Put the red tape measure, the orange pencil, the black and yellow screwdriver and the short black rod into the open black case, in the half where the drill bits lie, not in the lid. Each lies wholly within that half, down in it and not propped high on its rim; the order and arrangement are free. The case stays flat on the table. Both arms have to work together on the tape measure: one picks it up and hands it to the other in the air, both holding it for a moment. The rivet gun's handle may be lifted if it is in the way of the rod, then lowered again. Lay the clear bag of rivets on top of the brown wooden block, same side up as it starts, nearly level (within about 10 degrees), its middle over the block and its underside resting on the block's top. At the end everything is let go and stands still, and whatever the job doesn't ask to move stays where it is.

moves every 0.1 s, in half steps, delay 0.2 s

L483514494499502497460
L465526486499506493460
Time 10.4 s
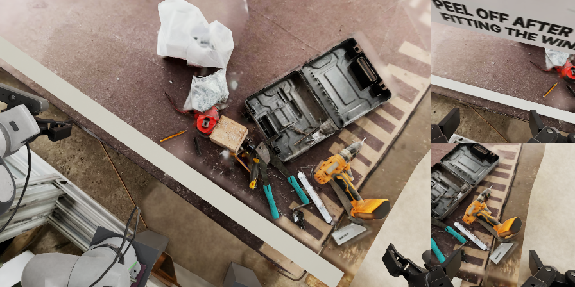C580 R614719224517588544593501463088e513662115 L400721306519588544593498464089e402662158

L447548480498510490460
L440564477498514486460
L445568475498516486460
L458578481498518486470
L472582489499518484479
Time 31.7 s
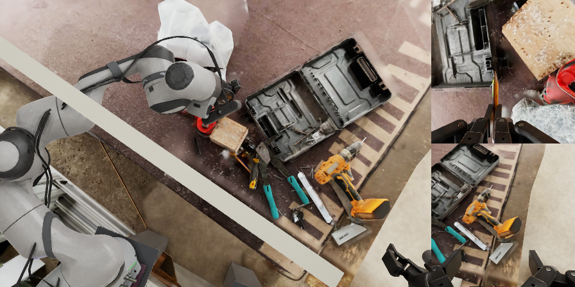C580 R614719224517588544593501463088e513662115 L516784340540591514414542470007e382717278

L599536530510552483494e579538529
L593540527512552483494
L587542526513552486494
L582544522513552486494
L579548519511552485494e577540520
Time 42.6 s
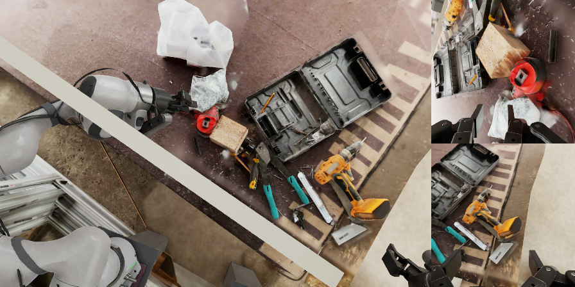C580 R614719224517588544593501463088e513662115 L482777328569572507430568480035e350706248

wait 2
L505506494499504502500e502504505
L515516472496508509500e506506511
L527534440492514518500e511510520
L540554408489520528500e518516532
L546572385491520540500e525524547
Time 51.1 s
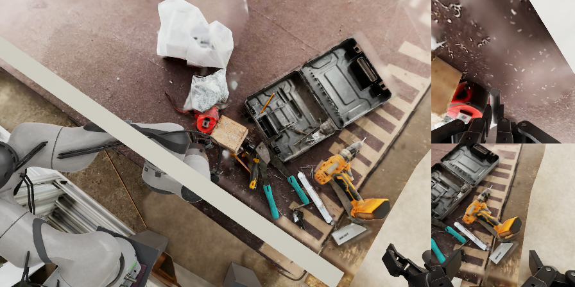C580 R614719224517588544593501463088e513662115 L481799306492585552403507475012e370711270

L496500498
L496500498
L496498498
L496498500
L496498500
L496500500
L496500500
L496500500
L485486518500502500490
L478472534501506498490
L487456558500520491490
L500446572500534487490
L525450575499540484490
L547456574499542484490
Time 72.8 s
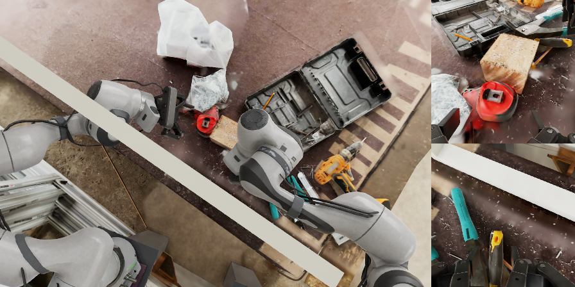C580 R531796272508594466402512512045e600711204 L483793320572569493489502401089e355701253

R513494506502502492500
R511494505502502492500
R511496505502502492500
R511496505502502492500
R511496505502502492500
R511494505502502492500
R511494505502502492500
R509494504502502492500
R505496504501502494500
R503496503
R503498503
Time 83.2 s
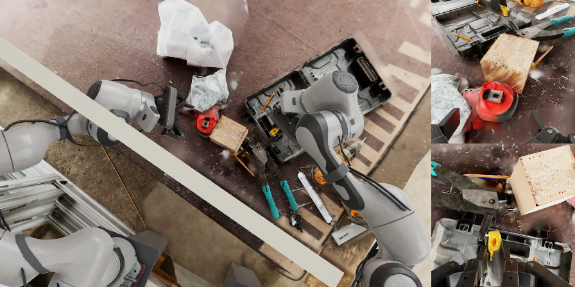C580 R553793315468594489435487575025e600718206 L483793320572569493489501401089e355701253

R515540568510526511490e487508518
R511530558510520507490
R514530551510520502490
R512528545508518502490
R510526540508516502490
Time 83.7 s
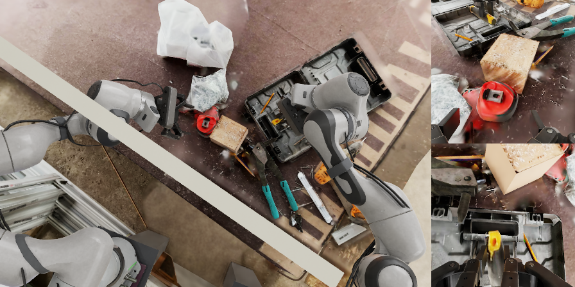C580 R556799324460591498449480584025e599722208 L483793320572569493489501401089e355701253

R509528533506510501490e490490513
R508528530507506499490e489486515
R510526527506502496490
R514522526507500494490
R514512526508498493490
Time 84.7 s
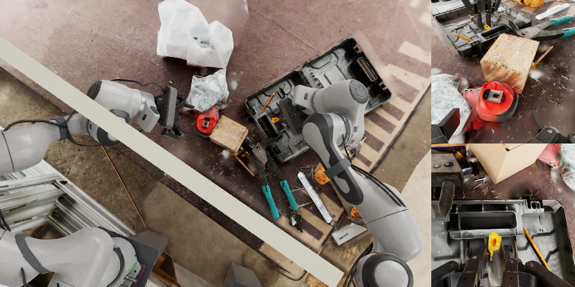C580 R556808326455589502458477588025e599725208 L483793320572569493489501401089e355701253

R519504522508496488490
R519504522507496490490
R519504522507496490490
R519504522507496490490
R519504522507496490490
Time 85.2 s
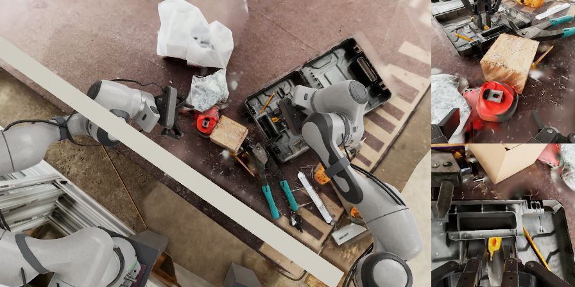C580 R556808326455589502459477588025e599723208 L483793320572569493489501401089e355701253

R519504522507496490490
R519504522507496490490
R516504518506498492490
R500500500500500500490
hold
hold
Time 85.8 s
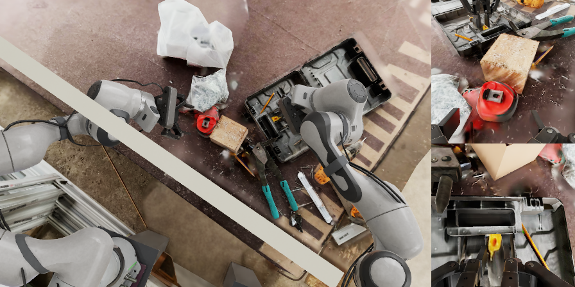C580 R557808328457590503457477587025e598721209 L483793320572569493489501401089e355701253

hold
R499500497500500500514
R499500497500500500510
R499500497500500500510
hold
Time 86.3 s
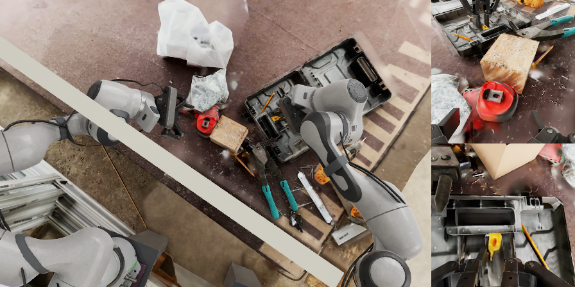C580 R557808328457590503457477587028e598721209 L483793320572569493489501401089e355701253

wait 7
R501482498
R503464497
R508440497
R512422492
R527432466493486497464
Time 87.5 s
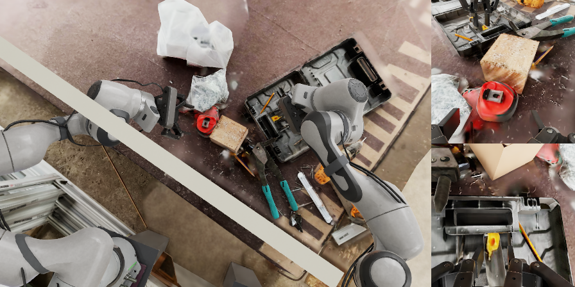C580 R557806329457590504457476587035e598721209 L483793320572569493489501401089e355701253

R536448440488474497464
R540466417485460495468
R538474407484452497478
R534478401486450498488
R530476400486452498500
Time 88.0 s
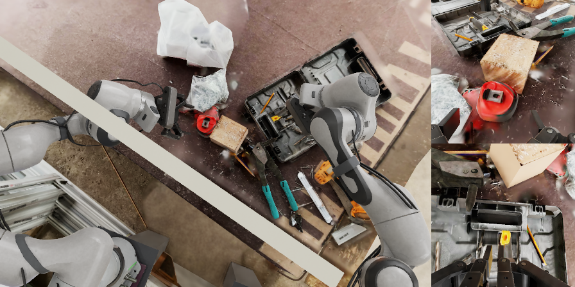C580 R562797322460592496446480582006e599716207 L483793320572569493489501401089e355701253

R520476417489462499500
R517476411489464499500
R515476404487462499500
R515478406487464499500
R514478401487462499500
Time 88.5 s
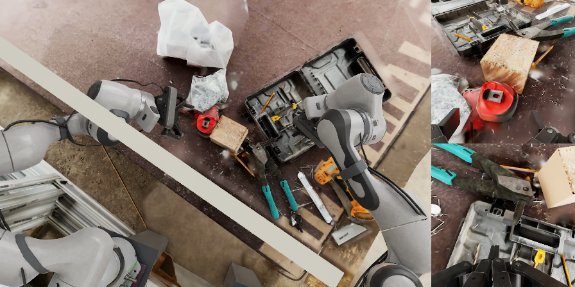C580 R568795308465592480426487566000e601713203 L483793320572569493489501401089e355701253

R512480396487462499500
R513480400490464498500
R511482395490462498500
R510484390489460495500
R511486399489462495500
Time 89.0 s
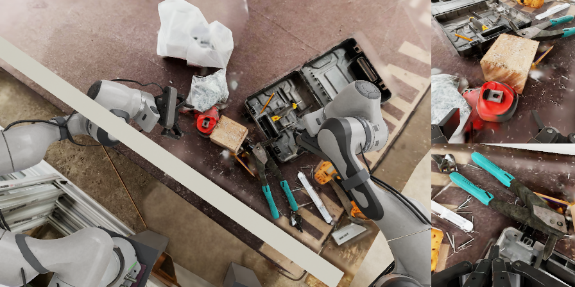C580 R570793292472590468414491550000e603708198 L483793320572569493489501401089e355701253

R507490398490460493500
R506492395490458493500
R505492408492464494500
R499496405490460493500e510486463
R497498402487456494500e511492466
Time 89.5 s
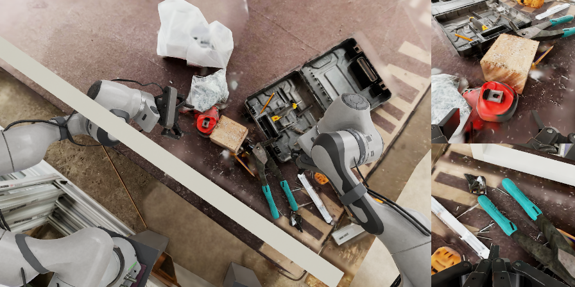C580 R570792275482589458405495530000e605704191 L483793320572569493489501401089e355701253

R496498423491464496500
R487502428491464496500
R483506431490462498500
R480510434490460498500e508518493
R475512440489462495500e506524501
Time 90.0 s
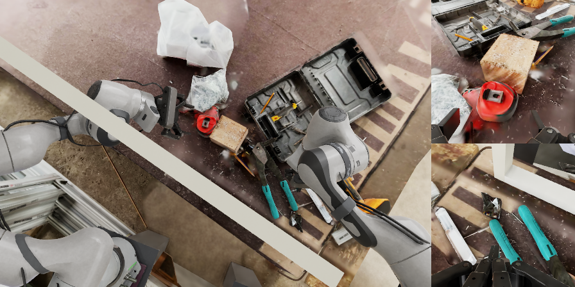C580 R568793262495587451400499508000e606702187 L483793320572569493489501401089e355701253

R482508459493472497500
R477510469494476499500
R477510478493478501500
R481508485493482501500e508544512
R479510488493486501500e509550515
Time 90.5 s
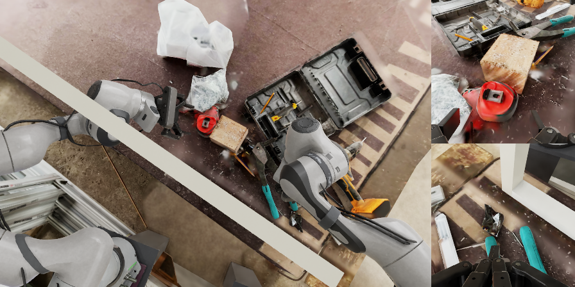C580 R564796253508585447401503489000e606703187 L483793320572569493489501401089e355701253

R480510491494488504500
R477512492496492505500
R479510493496494505500
R479508493495496502500
R481508494e508550512
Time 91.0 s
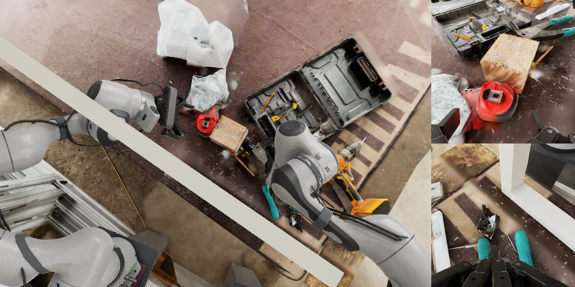C580 R561798252512584447402503481000e607707189 L483793320572569493489501401089e355701253

R483508494e506550511
R485506495
R486504496
R493500497
R495498496
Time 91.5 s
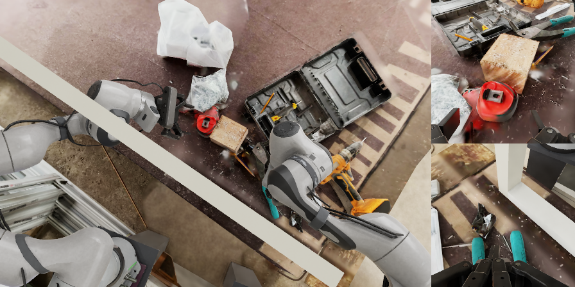C580 R559799251514583446402502479000e607710190 L483793320572569493489501401089e355701253

R496498498
hold
hold
hold
hold
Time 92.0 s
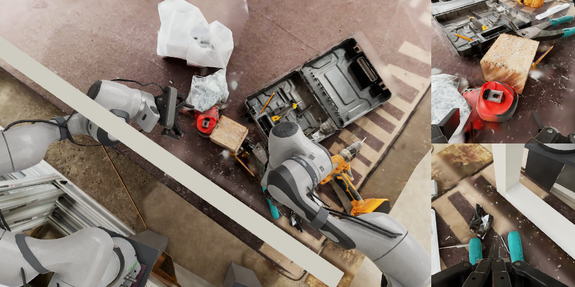C580 R558799251513583446402502479000e607712190 L483793320572569493489501401089e355701253

hold
hold
hold
hold
hold
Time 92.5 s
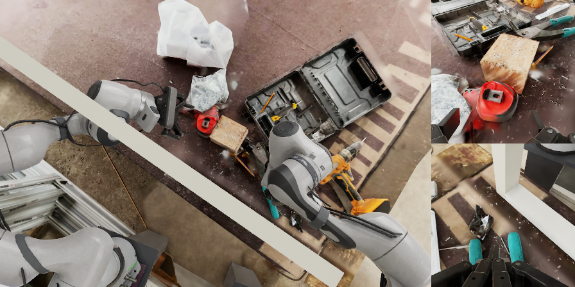C580 R558799250513583445402502480000e608713191 L483793320572569493489501401089e355701253

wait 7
R503514499
R503528499
R501542498
R496552498
R493556501
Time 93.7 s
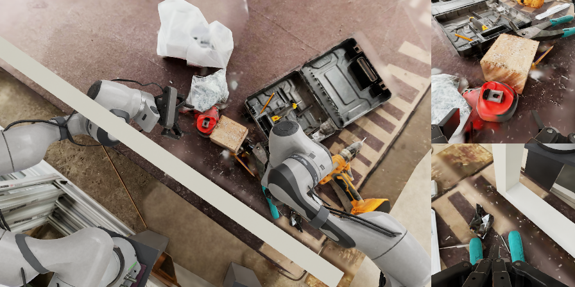C580 R558800251514583445402502480000e608715191 L483793320572569493489501401089e355701253

R489554504
R489546504502502505500
R489538504504502506500
R491528505504502506500
R491520505
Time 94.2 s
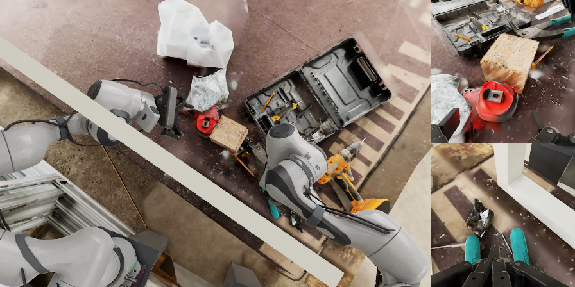C580 R559807250515582444402503479000e608717192 L483793320572569493489501401089e355701253

R500516509
R508514510
R514514513
R518512515
R520512514
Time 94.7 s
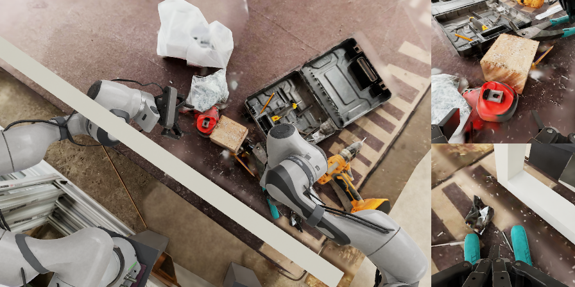C580 R559809251514582445402503480000e608718192 L483793320572569493489501401089e355701253

R521512512
R524512511
R524512509
R528512511
R533512510
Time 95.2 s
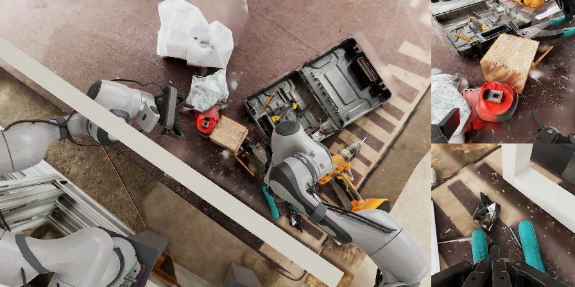C580 R562809253514582445402503481000e608719192 L483793320572569493489501401089e355701253

R536512512
R537512510
R532512508
R525512503
R509486495
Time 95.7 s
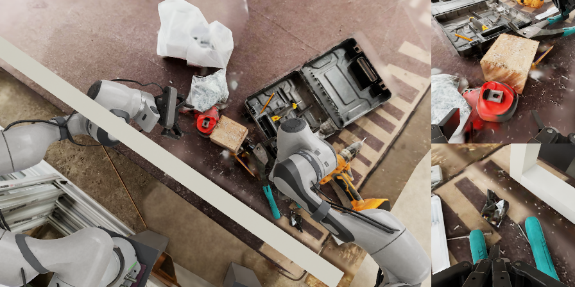C580 R565809255513583445402502481000e608718192 L483793320572569493489501401089e355701253

R494460489
R494432489
R493406486
R497424483
R502450481e502470481
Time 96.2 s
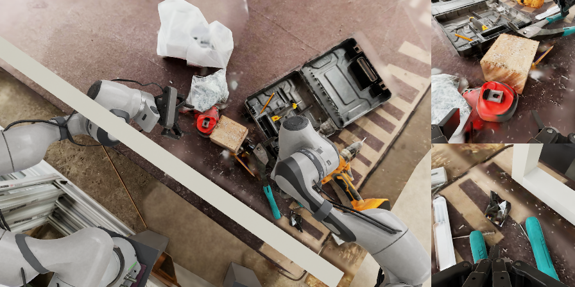C580 R566805256512583446402502480000e608718192 L483793320572569493489501401089e355701253

R503478479e503480484
R499494478
R497498479
R496498480
R497498483
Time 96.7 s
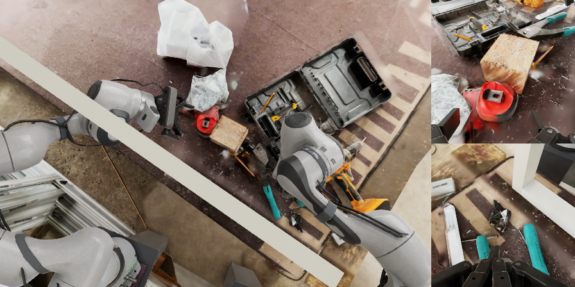C580 R566797256513583446402502480000e608715191 L483793320572569493489501401089e355701253

R501498489
R502498496
hold
R500498504
R499498506
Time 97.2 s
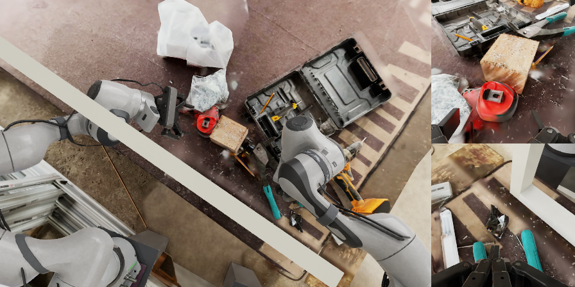C580 R566797253512583445402501480000e608715189 L483793320572569493489501401089e355701253

R499500506
R499500506
R497500507
R497502507
R497502507
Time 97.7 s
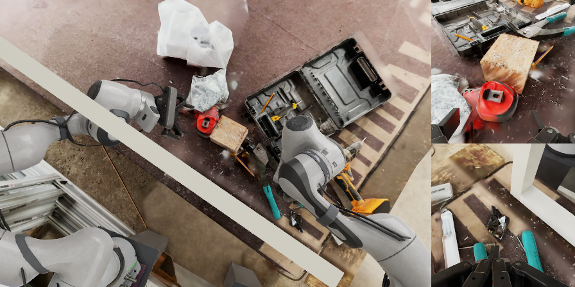C580 R566796253512582445402501480000e608714189 L483793320572569493489501401089e356701253

R497502507
R497502507 L507518499499504502500
R497502507 L515534500500508504500
R498502505 L526554501500510504500
R500502504 L534568502501510507500
L534566502500510504500
L532558506503508503500
L524544509
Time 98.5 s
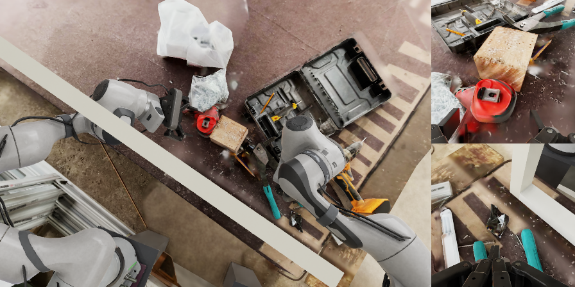C580 R566796254512583446402501480000e608714189 L485799318569571489484500401089e359702257

L516534509
L510526511
L508522510
L508520510
L509518509505500498500
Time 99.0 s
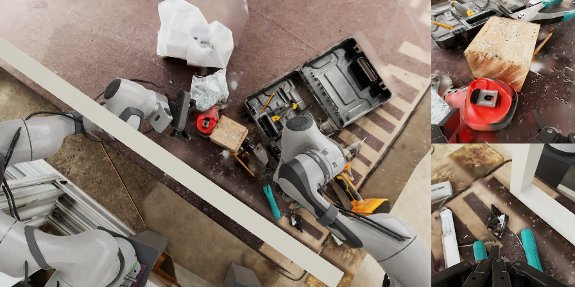C580 R566796254512583446402501480000e608714189 L489805318568572485480498402089e363705262

L511518509
L511518509
L509516509
L509514509
L507512510
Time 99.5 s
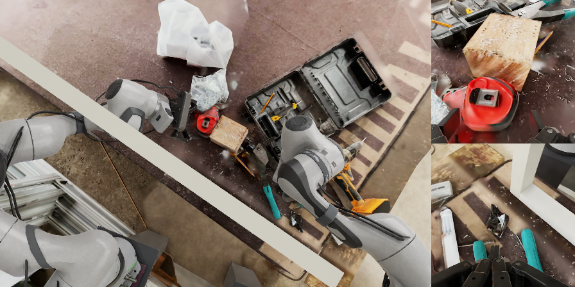C580 R565797254512583445402501479000e608713189 L489807318568572485480498402089e363706263

L507510510
L505510509504498500460
L505510509504498500460
L505510509504498500460
L506510505504500500460
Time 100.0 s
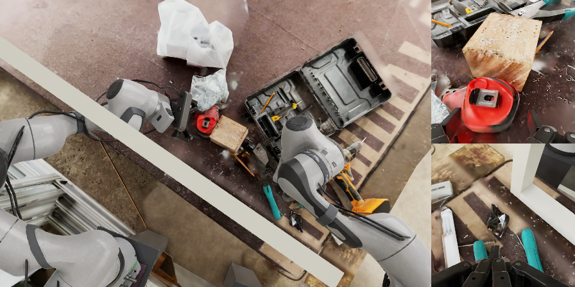C580 R566797254512583446402501480000e608713189 L490807318568572485480498402081e364706264

L505510502504500500460
L505510502504500500460
L505510504504498500460
L505510504
L505510504
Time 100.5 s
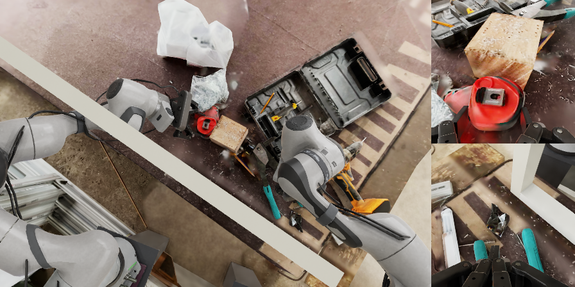C580 R566797254512583445402501480000e608713189 L490807319568572485480499402069e364706264

L505510504
L505510504
L502488505
L499466506
L490436513e480486476
L482408520e473476463
L479416517
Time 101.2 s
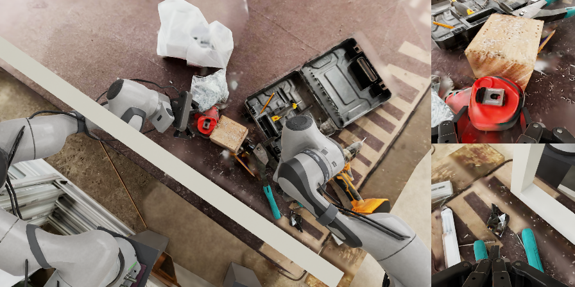C580 R566797254512583445402501480000e608713189 L490806319568572486479501402069e364706264

L479440508
L483468499
L489484491
L493486490
L493484490
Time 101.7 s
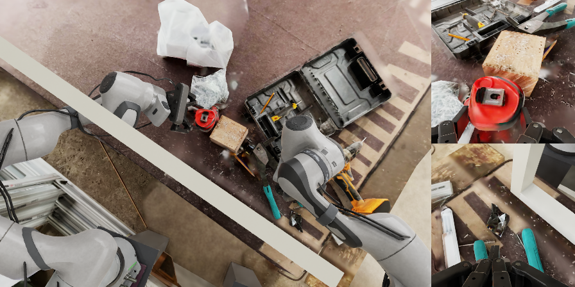C580 R566797254512583445402501480000e608713189 L488797323569572489481503402069e361704260

L493484490
L493484490
L493484490
L493484490
L494484493
L494488495
L494492495
L496498494
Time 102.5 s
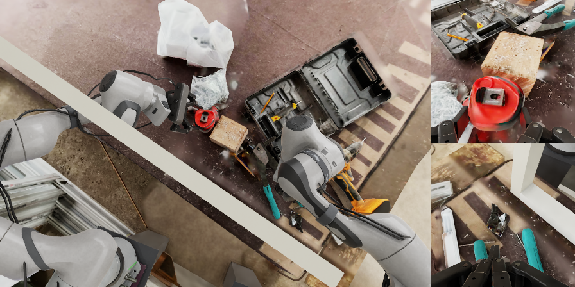C580 R566797254512583445402501480000e608713189 L488796322568572487481501402069e361704260

L497498492
L499498493
L498498495
L498498495
L498498495
L498498495
L497498497
L497498497
L497498497
L497498497
L497498497
L497498497
L499498497
hold
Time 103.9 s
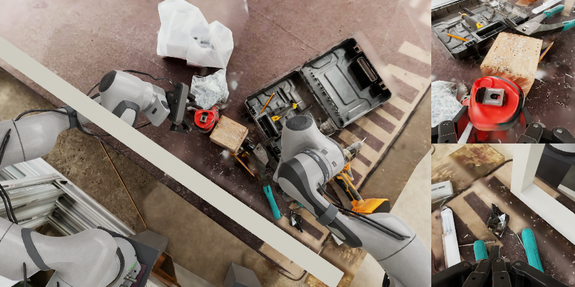C580 R566797254512583445402501480000e608713189 L488796322568572487481501402069e360704260

hold
hold
hold
hold
R504480511500502500540 L503480503
R508460521500506500540 L503464503
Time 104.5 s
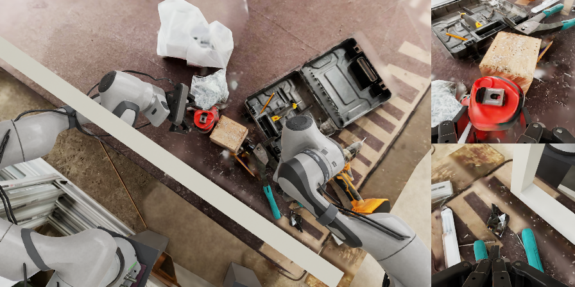C580 R566797254512583445402501480000e608713189 L488796322567573487480501402069e360703259

R507438538500520500540 L519440502
R504420550498534499540 L533428500
R494412561496546498540e482490536 L554422487
R487412567497552497540e478488543 L568422476
R476418572497554497540 L554450478
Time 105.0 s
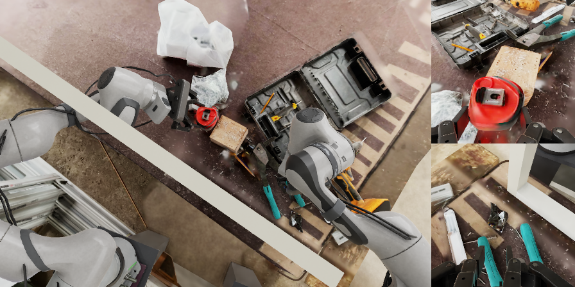C580 R566790258505583445401499490036e607712191 L491787322569572488481501402069e361700258

R465424572496556498537 L533476486
R457432575495556498527 L512496499
R453434575495556498518 L502504505
R463450558497542497508 L498504508
R457454560497540497500 L501504507
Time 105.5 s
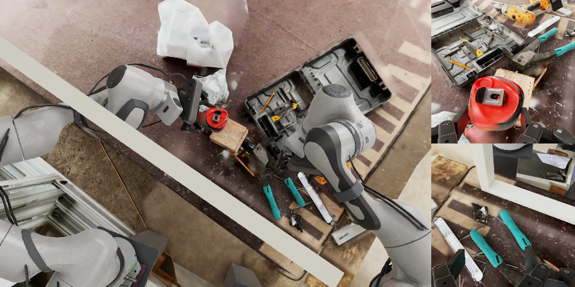C580 R562778270486583446403499523084e604711197 L498778318567573487480501402069e364695259

R450456565499544497500 L501504507
R457462555501538498500 L501504507
R452462562501540498500 L501504507
R445460567501544498500 L501504507
R452466557501536498500 L501504507
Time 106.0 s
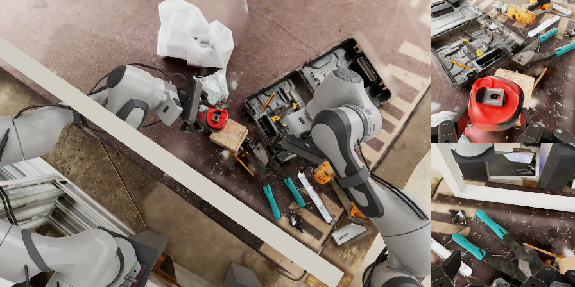C580 R554772280473582449411499546088e601711203 L498778318567573487480501402069e364695259

R445466563502540496500 L501504507
R439466567502544496500 L501502507
R448470556501538498500 L503500508
R443470557501540498500 L503500508
R436472563501544498500 L504498506
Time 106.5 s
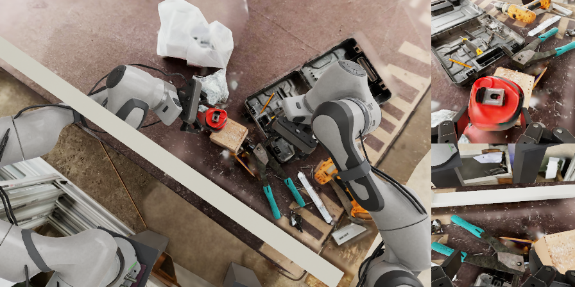C580 R545768290462581456424499565088e599711206 L498779319567573487481500402069e364695259

R445476552501536498500 L505500504
R439478556501540498500 L505498504
R431480559501546498500 L505498504
R422482565500554500500 L505498504
R416486563500556500500 L505498504
